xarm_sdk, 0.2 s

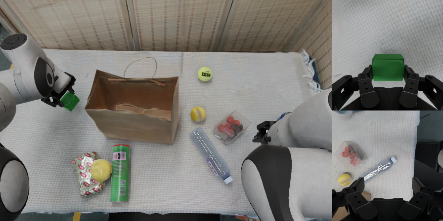R 331 -259 310, 0 1 -100, -100 3 0, 85. L 598 381 103, -1 -2 -100, -88 48 0, 52. Camera 209 -13 906, 39 0 -92, 1 -100 1
right.set_servo_cartesian([330.9, -258.7, 310.3, 179.8, 0.3, -91.7])
right.set_gripper_position(849)
left.set_servo_cartesian([598.1, 381.3, 103.0, 179.9, -1.4, -118.5])
left.set_gripper_position(519)

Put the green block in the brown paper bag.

left.set_servo_cartesian([592.6, 366.3, 208.5, 178.6, -1.9, -128.5])
left.set_gripper_position(120)
